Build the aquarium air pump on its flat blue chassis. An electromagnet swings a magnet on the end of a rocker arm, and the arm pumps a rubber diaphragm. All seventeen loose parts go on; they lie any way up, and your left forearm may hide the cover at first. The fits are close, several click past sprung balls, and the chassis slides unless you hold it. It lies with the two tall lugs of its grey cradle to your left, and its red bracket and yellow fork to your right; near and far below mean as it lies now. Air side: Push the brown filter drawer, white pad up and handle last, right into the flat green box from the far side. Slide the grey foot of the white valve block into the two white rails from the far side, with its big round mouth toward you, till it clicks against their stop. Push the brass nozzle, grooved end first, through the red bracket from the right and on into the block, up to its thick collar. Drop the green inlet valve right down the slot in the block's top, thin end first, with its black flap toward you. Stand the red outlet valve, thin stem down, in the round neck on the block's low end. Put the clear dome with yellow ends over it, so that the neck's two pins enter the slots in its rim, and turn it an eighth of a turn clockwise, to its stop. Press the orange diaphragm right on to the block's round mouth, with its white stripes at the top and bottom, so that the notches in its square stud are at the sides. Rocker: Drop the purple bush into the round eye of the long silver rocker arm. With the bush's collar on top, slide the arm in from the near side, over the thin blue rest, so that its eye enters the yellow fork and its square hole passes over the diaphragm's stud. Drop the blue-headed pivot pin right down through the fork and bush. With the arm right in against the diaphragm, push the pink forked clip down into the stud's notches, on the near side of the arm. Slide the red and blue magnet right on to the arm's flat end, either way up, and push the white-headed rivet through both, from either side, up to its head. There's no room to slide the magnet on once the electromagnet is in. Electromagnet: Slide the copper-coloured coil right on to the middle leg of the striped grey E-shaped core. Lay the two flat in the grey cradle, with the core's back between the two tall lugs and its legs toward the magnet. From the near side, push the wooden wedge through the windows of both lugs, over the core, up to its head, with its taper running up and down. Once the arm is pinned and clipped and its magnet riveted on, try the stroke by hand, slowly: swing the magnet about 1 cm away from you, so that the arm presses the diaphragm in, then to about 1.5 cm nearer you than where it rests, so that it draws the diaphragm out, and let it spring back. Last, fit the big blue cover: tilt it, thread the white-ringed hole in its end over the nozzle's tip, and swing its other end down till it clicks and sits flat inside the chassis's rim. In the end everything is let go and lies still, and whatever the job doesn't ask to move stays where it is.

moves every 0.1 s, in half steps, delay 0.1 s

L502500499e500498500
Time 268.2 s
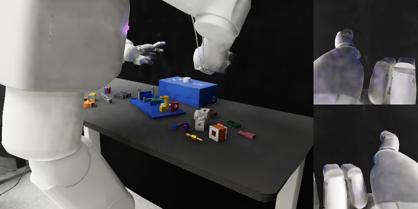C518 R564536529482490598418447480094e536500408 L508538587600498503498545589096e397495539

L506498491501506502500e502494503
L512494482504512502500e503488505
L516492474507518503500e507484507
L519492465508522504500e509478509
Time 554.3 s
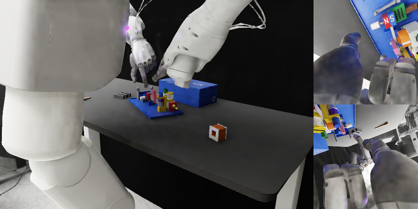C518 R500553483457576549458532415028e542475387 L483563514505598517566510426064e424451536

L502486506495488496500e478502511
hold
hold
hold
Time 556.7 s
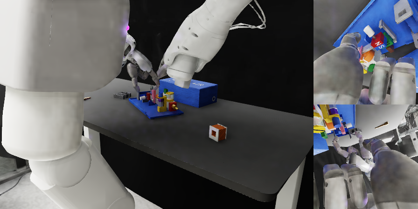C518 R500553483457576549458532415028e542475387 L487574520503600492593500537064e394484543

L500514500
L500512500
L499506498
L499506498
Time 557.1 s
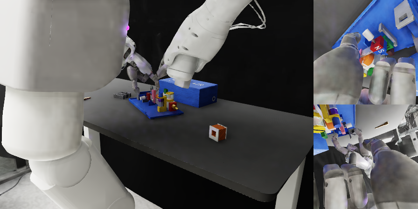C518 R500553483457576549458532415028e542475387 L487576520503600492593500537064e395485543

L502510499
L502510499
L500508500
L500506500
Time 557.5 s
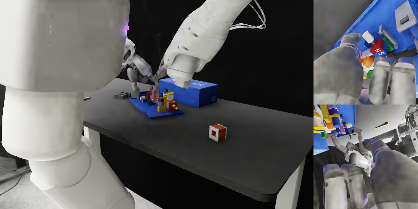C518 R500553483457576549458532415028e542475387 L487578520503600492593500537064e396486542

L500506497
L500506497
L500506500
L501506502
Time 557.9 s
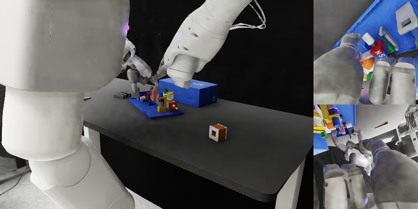C518 R500553483457576549458532415028e542475387 L487579520503600492593500537064e396486542

L500506500
L500506497
L502506499
L500508500
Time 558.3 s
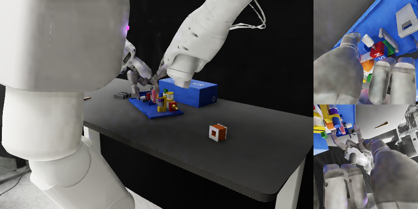C518 R500553483457576549458532415028e542475387 L487580520503600492593500537064e396487542

L500508500
L502504499
L502500499500500497460
L500500500500500497460
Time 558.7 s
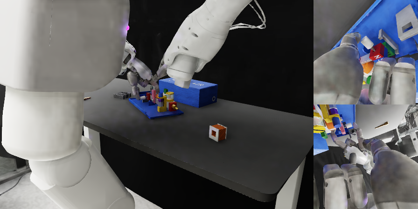C518 R500553483457576549458532415028e542475387 L487581520503600492593500537056e397488542

L498500501500500500460
L498500501501500502462
L500502500500500500462
L500502500500500500462
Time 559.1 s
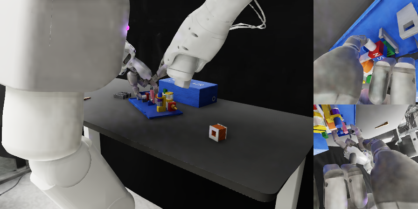C518 R500553483457576549458532415028e542475387 L487581520504600492593499537041e397488542

hold
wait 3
L500500500500500500514
L501500502500502500509
L504500502500502500507
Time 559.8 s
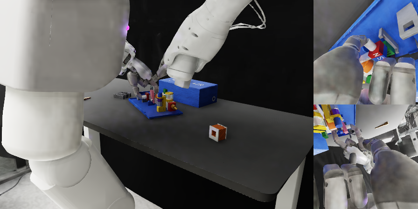C518 R500553483457576549458532415028e542475387 L487582520504600492593499537043e397488542

L506498501
L506498501500502500500
L507498503
L507498503499504498500
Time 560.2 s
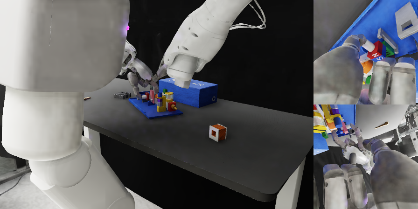C518 R500553483457576549458532415028e542475387 L487582520503600493593500536045e398488542

L506498501
L506498501
L506498501500504500500
L507498503
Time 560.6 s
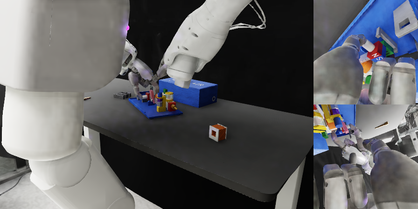C518 R500553483457576549458532415028e542475387 L488582520503600492594500534045e398488542

L507498503
L506498501499502498500
L506498501
L507496503500504497500
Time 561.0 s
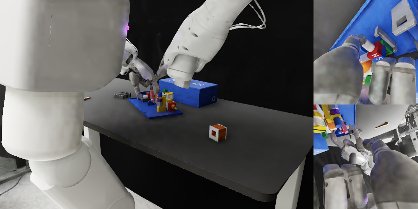C518 R500553483457576549458532415028e542475387 L489582521503600492595500532045e399487542

L507496503
L507498503
L506498501500504500500
L504498499
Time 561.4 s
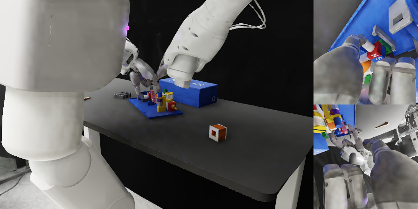C518 R500553483457576549458532415028e542475387 L489582521503600492595500530045e399487542

L504498502
L503498500
L503498500
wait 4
L499498498500498500500
L496498498
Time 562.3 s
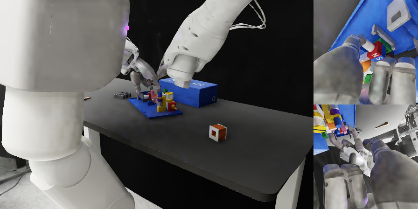C518 R500553483457576549458532415028e542475387 L490582521503600492596500530045e400487542

L494500499500496500500
L493502497500494500500
L493502497
L493500497500496500500
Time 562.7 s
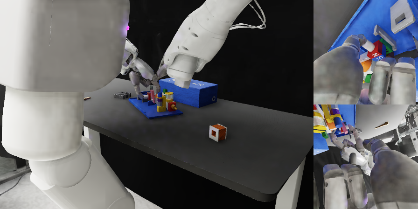C518 R500553483457576549458532415028e542475387 L489582521503600492595499532045e399487542

L493500497
L493502497500496500500
L493502497500494500500
L493500497
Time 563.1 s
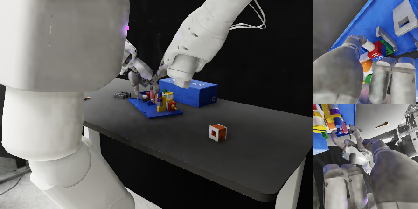C518 R500553483457576549458532415028e542475387 L488581520504600493594499534045e398487542

L493500497498496501500
L493502497
L492502496500496500500
L492500496
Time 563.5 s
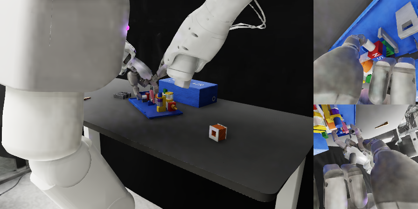C518 R500553483457576549458532415028e542475387 L487581520504600492593499537045e397488542

L492502496501496502500
L493502497
L492502496498496501500
L492502496498494501500
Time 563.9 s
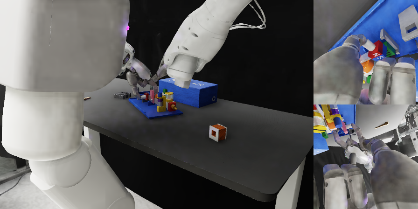C518 R500553483457576549458532415028e542475387 L486581519504600492592499539045e396488542

L493502497
L496502498
L496502498
L496502498
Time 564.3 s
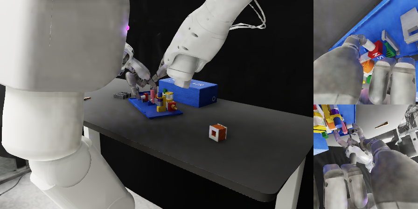C518 R500553483457576549458532415028e542475387 L485581519505600492591499541045e395488542

L496502498
L494502499500498500500
L496500498e489510498
L496500498e490510497
L496502498500498500500
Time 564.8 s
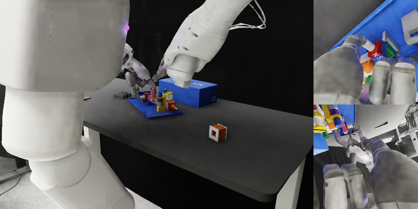C518 R500553483457576549458532415028e542475387 L485581519504600492591499542045e394489541

L499500498
hold
L499498498
L499498498500498500500
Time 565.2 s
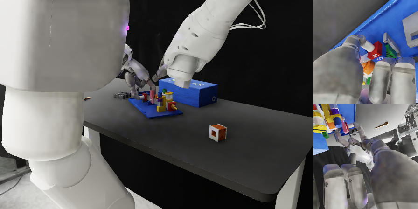C518 R500553483457576549458532415028e542475387 L484582518504600492591499542045e394489541

hold
L499498498
L497498500500498500500
L497500500e489510495
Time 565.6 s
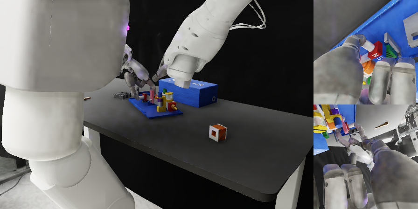C518 R500553483457576549458532415028e542475387 L484582518504600492590499543045e393489541

Le489512495
L495502496500498500500
L495500496
hold
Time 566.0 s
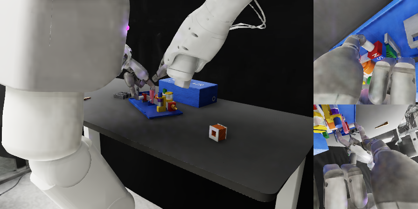C518 R500553483457576549458532415028e542475387 L484582518505600493590499544045e392491541

hold
L499500498500498500500
L498500497
hold
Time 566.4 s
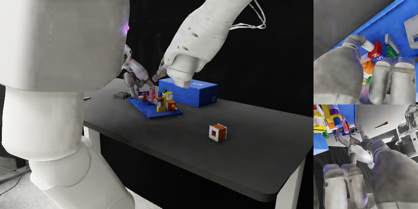C518 R500553483457576549458532415028e542475387 L483582518505600493590499545045e392491541

hold
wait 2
L501500502500500500508
L505500504500502500508
L508500504500504500500
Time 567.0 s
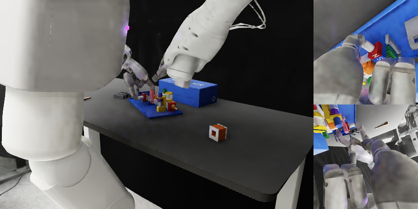C518 R500553483457576549458532415028e542475387 L483582518505600493590499545050e392491541

L508498504500504500500
L506498505500504500500
L505498504500504500500
L505500504500504500500
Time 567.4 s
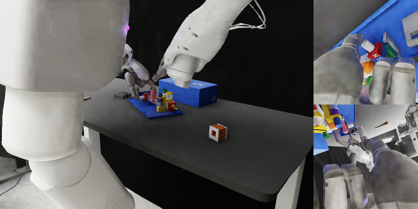C518 R500553483457576549458532415028e542475387 L484582518504600492591500542052e393491541

L508500504500506500500
L508498504
L508498504502504499500
L508500504
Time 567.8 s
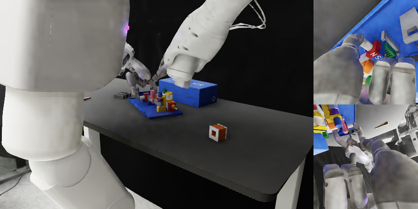C518 R500553483457576549458532415028e542475387 L486582519504600492592500539052e394490541

L505500504500504500500
hold
hold
hold
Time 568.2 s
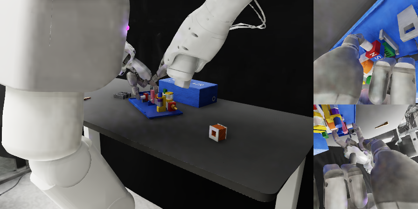C518 R500553483457576549458532415028e542475387 L486582520503600492593500537052e394490541

hold
L504498502
L506498501500502500500
L506500501500504500500
L505500504
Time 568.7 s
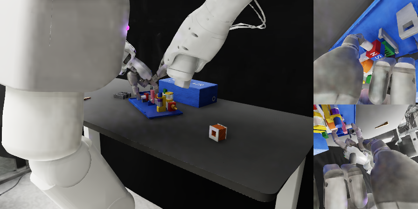C518 R500553483457576549458532415028e542475387 L487582520503600492593500536052e395490541

L505500504500504500500
L507500503
L507500503500504500500
L506498501
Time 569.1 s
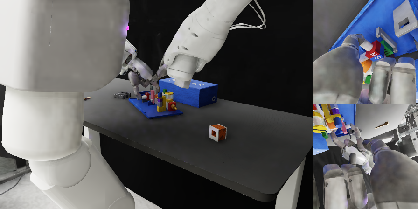C518 R500553483457576549458532415028e542475387 L488582521503600492594500534052e396490541

L507498503500504500500
L505500504
L505500504502504499500
L506500501
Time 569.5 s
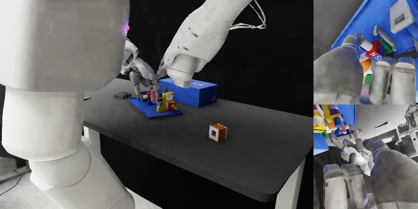C518 R500553483457576549458532415028e542475387 L489582521503600492595500531052e397490541

L506500501499504498500
L507500503
L504498502
hold
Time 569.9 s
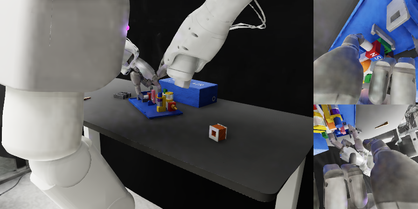C518 R500553483457576549458532415028e542475387 L490582522503600492596499529052e398490541

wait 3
L497500500
L493500497500496500500
L490500497500492500500
L489502495501492502500
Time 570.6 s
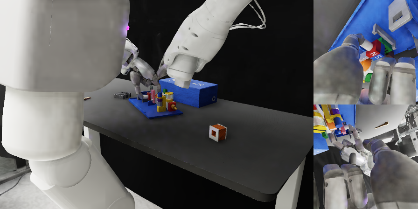C518 R500553483457576549458532415028e542475387 L489581521504600492595499531052e397490541

L489502495501494502500
L490500497500494500500
L490498497500494500500
L490496497500494500500
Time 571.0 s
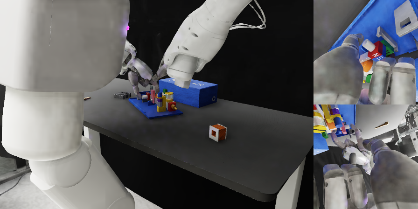C518 R500553483457576549458532415028e542475387 L487581520504600492594499535052e395490541

L494486499
L496476501
L500472503
L500476503
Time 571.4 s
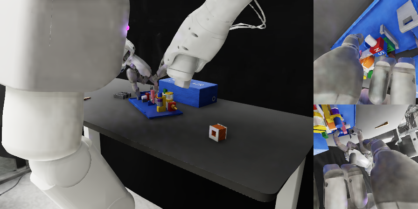C518 R500553483457576549458532415028e542475387 L486577520504600492593499537052e393488542

L500476503500500500520
L498474504500500500520
L498474504500500500510
L498484501
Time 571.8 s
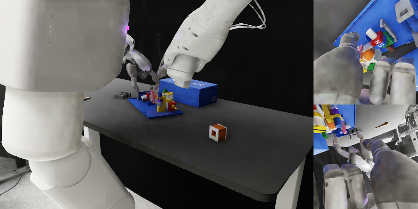C518 R500553483457576549458532415028e542475387 L486572520504600492593499537070e391486543

L500496500
hold
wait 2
L485498513487492499500e476500500
L459488543467476491500e431498495
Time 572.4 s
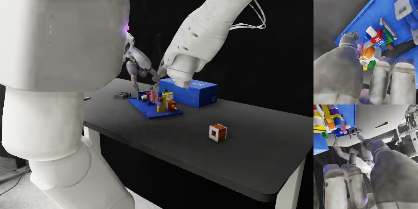C518 R500553483457576549458532415028e542475387 L485570521505599488592500539071e388485543

L455484554466474487500e421496492
L475494530485488493500e462496495
L493500505
hold
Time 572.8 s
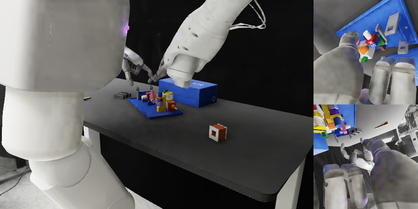C518 R500553483457576549458532415028e542475387 L480568528513596475587501549071e378485542

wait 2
L494506509493494497500e490506497
L476522532479478491500e468518489
L446540565469460483500e441528475
L411550597471450479500e425526467
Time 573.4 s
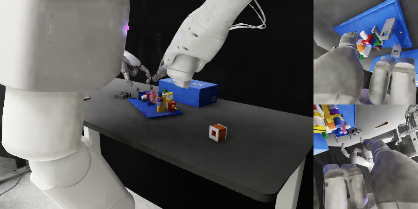C518 R500553483457576549458532415028e542475387 L475572536526590464578503563071e372487539

L386550612481448479500e424516465
L383540604493456483500e437506469
L413524568499472491500e461500479
L463510524499490498500e485498493
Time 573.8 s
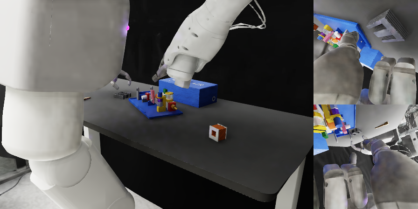C518 R500553483457576549458532415028e542475387 L455579555547582468556500583071e360490533

L494504502
hold
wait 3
R500494500e500496497
R500484500501498502500e499490496
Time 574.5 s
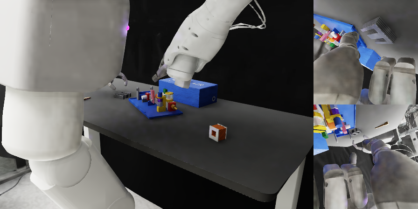C518 R500553483457576549458532415028e542474387 L452580557548582469554500584071e358489533

R502484499e498490494
R502492499e499496496
hold
hold
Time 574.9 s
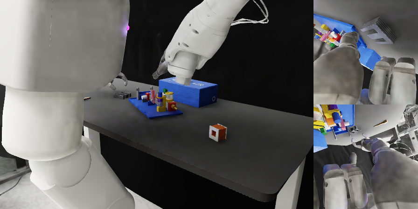C518 R500551483456575550459532415028e542473386 L452580557548582469554500584071e359490533

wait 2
R500508497500496497500e502500506
R507528485497488492500e504496517
R517552469494476485500e508488529
R532570451488466476500e509480540
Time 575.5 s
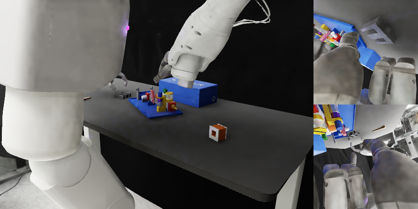C518 R501556480456578545466532411028e543472389 L452580557548582469554500584071e359490533

R552578432484458470500e509472547
R578576413480450465500e507464551
R605564399475448464500e504458554
R625542393472450464500e500456549
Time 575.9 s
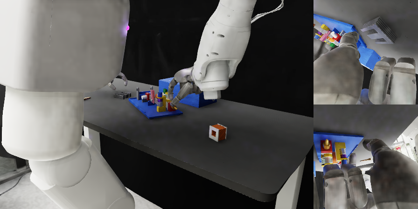C518 R516573462466592518506522403028e544465399 L452580557548582469554500584071e359490533

R634518396472456464500e497456544
R631498408473462468500e495460538
R607486430478472476500e494468526
R563486461487484485500e496482515
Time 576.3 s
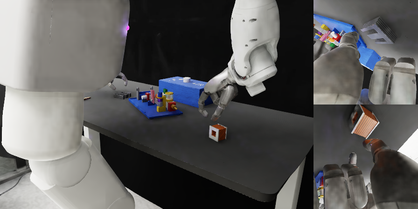C518 R544576440489599490538495408028e544457407 L452580557548582469554500584072e359490533

R521494488495494493500e499492506
R503500498
hold
hold
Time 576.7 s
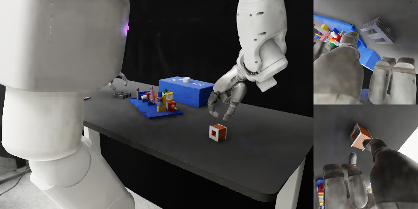C518 R549575437494599486542490410028e543455409 L452580557548582469554500584072e359490533

hold
R500512500501500502522 L503510498
R499524498501498502522 L508522494
R498528497498498501510 L510526493
R499520498e504522485 L508518494
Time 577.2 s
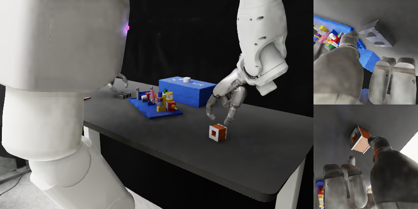C518 R549578436493599486543490410048e544458409 L453583557548582469554500584072e360492533

R499520498e503522480 L508518494
R499526496 L508524494
R498518497 L507518493
R499516498 L505514494
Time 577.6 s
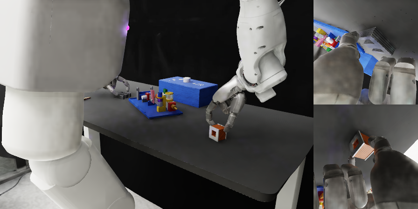C518 R549583436493599486543490410049e544463408 L455587555548582469554500584072e363495533

R499520498 L507518495
R497516500500500500494e501516487 L505516497502500499494
R499510498500500500494e500512483 L504510495502500499494
R499506496 L502506496
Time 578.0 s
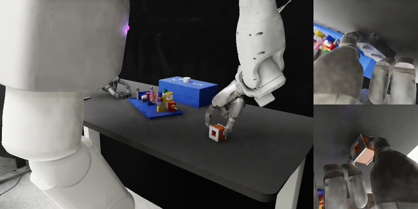C518 R549586436493599486543490410046e544466407 L456590555549582470554499584069e365497532

hold
R500502500500500500460 L498502501500500500460
R501500502500500500460 L498502501500500500460
R500500500500500500468 L498502501500498503460
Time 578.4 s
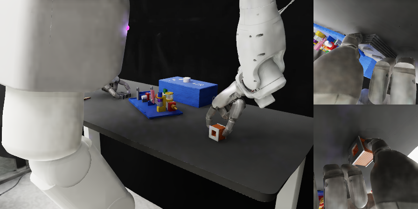C518 R548587436493599486543490410035e545466407 L457590554549581469554499584059e365497532

R500500500500500500468 L498502501500500503460
R500500500500500500468 L497502502501500502460
hold
hold
